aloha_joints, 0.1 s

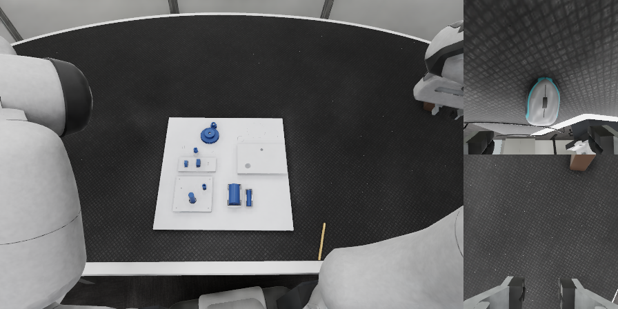R joints -16 4 -26 -133 3 137 26, 381 -590 223, 0 0 -100, -41 -91 0, 28. L joints -10 43 46 -120 -10 107 80, 307 535 74, -72 -15 -68, 20 -98 0, 76. Camera -11 13 809, 51 -8 -86, -14 -99 0
[-0.182, 0.753, 0.804, -2.093, -0.178, 1.868, 1.390, 0.97, -0.278, 0.064, -0.452, -2.329, 0.045, 2.384, 0.446, 0.36]

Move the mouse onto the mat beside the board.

[-0.178, 0.760, 0.796, -2.113, -0.188, 1.891, 1.389, 0.99, -0.277, 0.065, -0.452, -2.329, 0.044, 2.386, 0.448, 0.37]
